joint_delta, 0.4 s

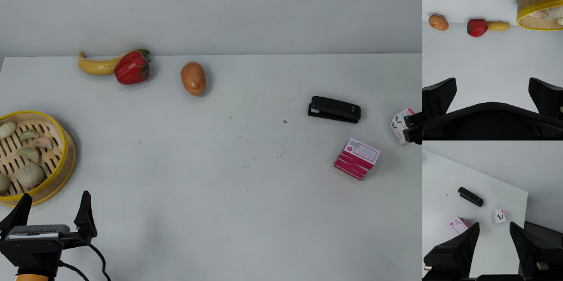R joints -17 79 -57 15 36 -48, 356 -369 199, 59 0 -80, 29 -93 22, 59. L joints 2 -3 -1 -3 17 -1, 183 300 196, 98 4 -20, -5 100 -3, 100. Camera 3 2 830, 43 4 -90, 3 -100 -3

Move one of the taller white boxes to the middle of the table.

R457655389555568385499
